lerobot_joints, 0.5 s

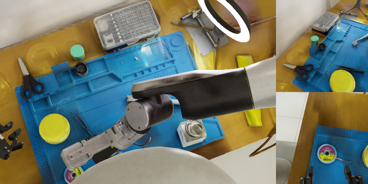R joints 58 39 -95 -109 37 32 23, 242 66 54, -10 64 -76, 99 16 0, 60. L joints -63 79 100 -108 -55 5 -22, 369 201 101, 38 -66 -64, -86 -50 1, 17. Camera 110 -8 1107, 23 -9 -97, -36 -93 0
{"right_j1.pos": 57.8, "right_j2.pos": 38.6, "right_j3.pos": -95.2, "right_j4.pos": -109.4, "right_j5.pos": 37.2, "right_j6.pos": 31.8, "right_j7.pos": 23.4, "right_grip.pos": 86, "left_j1.pos": -62.9, "left_j2.pos": 78.8, "left_j3.pos": 99.6, "left_j4.pos": -108.1, "left_j5.pos": -55.0, "left_j6.pos": 4.5, "left_j7.pos": -21.5, "left_grip.pos": 25}

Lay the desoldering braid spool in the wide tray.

{"right_j1.pos": 58.0, "right_j2.pos": 35.9, "right_j3.pos": -96.3, "right_j4.pos": -107.0, "right_j5.pos": 36.4, "right_j6.pos": 31.0, "right_j7.pos": 24.1, "right_grip.pos": 87, "left_j1.pos": -62.9, "left_j2.pos": 78.8, "left_j3.pos": 99.6, "left_j4.pos": -108.1, "left_j5.pos": -55.0, "left_j6.pos": 4.5, "left_j7.pos": -21.5, "left_grip.pos": 26}
